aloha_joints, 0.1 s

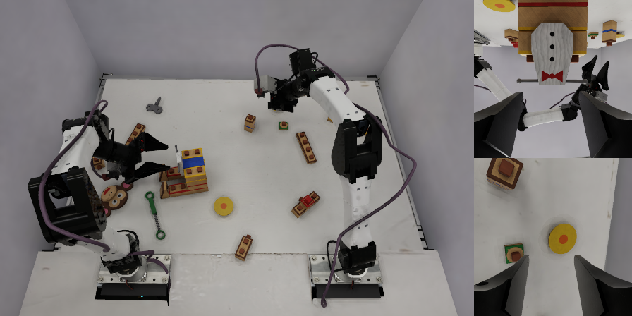R joints 13 131 117 -45 -23 -72, 539 -136 119, 34 50 -79, 92 1 40, 53. L joints 14 89 64 -69 46 -80, 275 227 180, 11 -70 -71, 98 17 -1, 68. Camera -167 21 965, 49 -1 -87, 0 -100 1
[0.253, 1.550, 1.122, -1.198, 0.797, -1.404, 0.74, 0.229, 2.288, 2.035, -0.785, -0.395, -1.263, 0.57]

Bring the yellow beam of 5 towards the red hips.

[0.253, 1.550, 1.122, -1.198, 0.797, -1.404, 0.74, 0.109, 2.358, 2.120, -0.918, -0.560, -1.286, 0.58]
